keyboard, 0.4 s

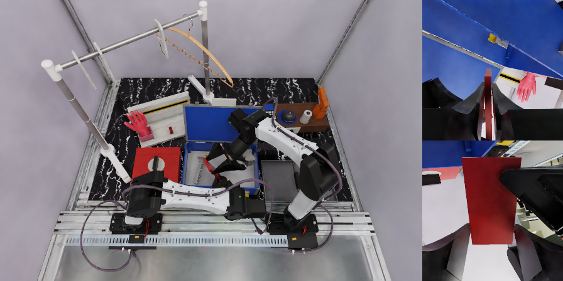R 8 756 336, -62 65 -44, 43 -19 -88, 57. L 33 813 306, -7 74 67, -81 35 -46, 8. Camera 947, 0 86 50, 100 0 0

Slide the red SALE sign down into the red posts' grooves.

R> z20 L> x8
